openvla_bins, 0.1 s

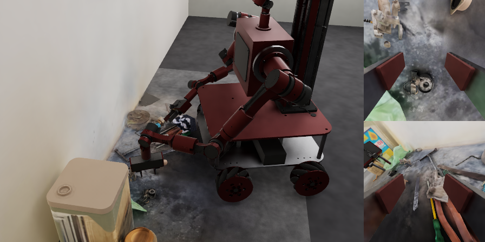R -81 -10 2160, -66 71 -23, -40 -7 91, 59. L -172 264 1839, -2 59 80, 98 -16 14, 62. Camera 1355, 0 -83 -56

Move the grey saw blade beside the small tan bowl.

126 146 118 135 128 107 136 130 131 127 129 126 128 172
